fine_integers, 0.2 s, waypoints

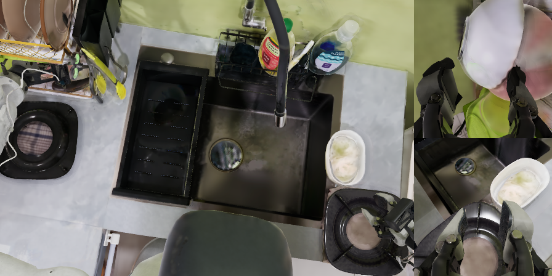R 289 -371 150, 53 69 -49, 79 -61 -1, 40. L 582 518 136, 85 -11 -51, -52 -5 -86, 59. Camera 161 14 1166, 23 3 -97, 14 -99 0
28886,-37070,15026,-21350,-10423,-12515,4001,58168,51778,13587,-16194,16325,-10357,5923

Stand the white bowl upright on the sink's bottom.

28873,-37063,15018,-21358,-10424,-12493,3966,58985,51793,14284,-15800,15595,-10926,6015
